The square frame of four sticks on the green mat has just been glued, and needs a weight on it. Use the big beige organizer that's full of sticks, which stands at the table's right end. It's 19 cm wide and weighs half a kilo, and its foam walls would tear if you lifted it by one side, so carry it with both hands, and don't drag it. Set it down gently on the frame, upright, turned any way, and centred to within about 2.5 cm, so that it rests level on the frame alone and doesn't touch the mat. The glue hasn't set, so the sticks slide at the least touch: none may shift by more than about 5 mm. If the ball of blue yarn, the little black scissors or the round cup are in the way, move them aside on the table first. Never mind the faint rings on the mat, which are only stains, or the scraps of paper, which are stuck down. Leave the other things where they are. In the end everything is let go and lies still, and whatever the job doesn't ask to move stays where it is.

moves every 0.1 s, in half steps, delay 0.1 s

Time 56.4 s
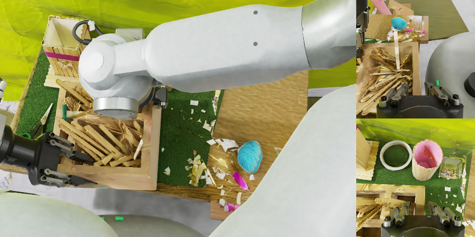C565 R474701353502595531600498497035e556596322 L451701316567574496494500400032e330590309

R500476500 L500476500
R502474498 L498472500
R500468498 L498468502
R500468498 L498468500
R498470498 L498470502
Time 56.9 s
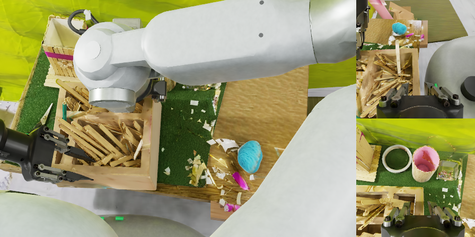C565 R474695352502595531600498497035e557593321 L450695316567574496494500400032e327587305

R500470498 L494470501
R500470496 L492470501
R499470494 L490470501
R499470494 L488472501e480502466
R499474494 L490476501e481506470
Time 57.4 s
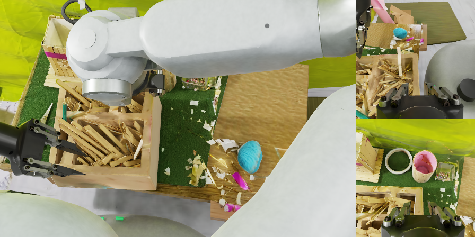C565 R474689351502595531600498497035e558590320 L449688316567574496494500400032e324585300

R500472496 L490474503
R499472492 L490472501
R500480496 L492482503
R500492498 L498492502
hold
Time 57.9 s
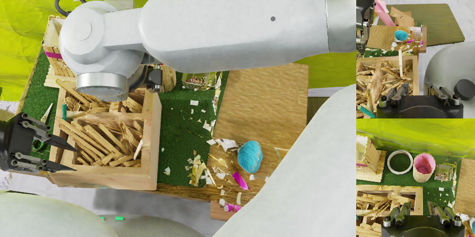C565 R474684350502595531600499498035e559587320 L446683317567574496494500400032e320585293

hold
hold
hold
hold
hold
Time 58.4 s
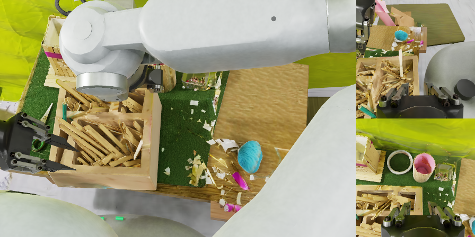C565 R474683350502595531600498498035e559587320 L446683317567574496494501400032e320585293

hold
hold
hold
hold
hold
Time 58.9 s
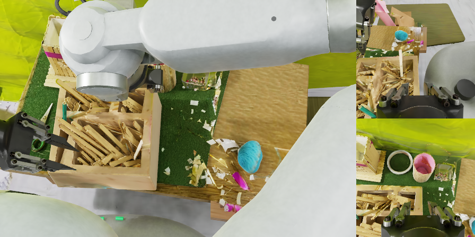C565 R474683350502595531600498498035e559587320 L446683317567574496494501400032e320585293

hold
hold
hold
hold
hold
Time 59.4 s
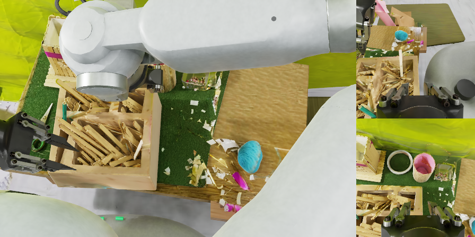C565 R474683350502595531600498498035e559587320 L446683317567574496494501400032e320585293

done
